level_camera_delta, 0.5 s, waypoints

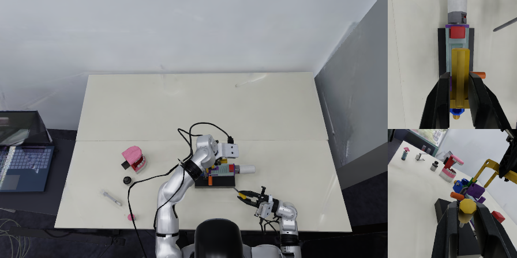R 163 989 229, -95 0 31, 26 -55 79, 14. L 79 937 341, 32 95 0, 0 0 -100, 16. Camera 1138, -1 89 45, 100 1 0

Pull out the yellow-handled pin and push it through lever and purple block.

R500500500500500500486 L500515500500500500484
